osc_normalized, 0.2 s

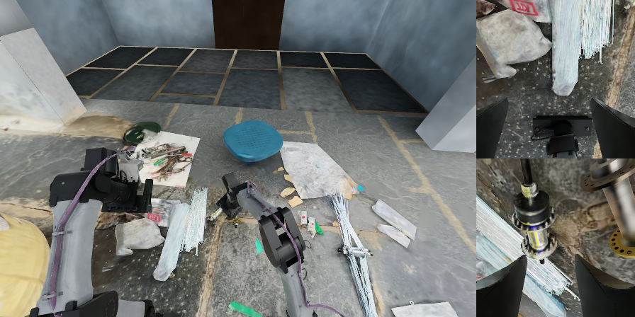R 406 36 58, 26 28 -92, -59 -71 -38, 51. L 270 288 319, 46 -1 -89, 0 -100 1, 87. Camera -44 -53 876, 70 2 -71, 3 -100 0

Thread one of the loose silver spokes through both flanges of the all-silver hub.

[0.003, -0.009, -0.011, -0.170, -0.153, 0.436, -0.21, 0.000, 0.000, 0.000, 0.000, 0.000, 0.000, -1.00]
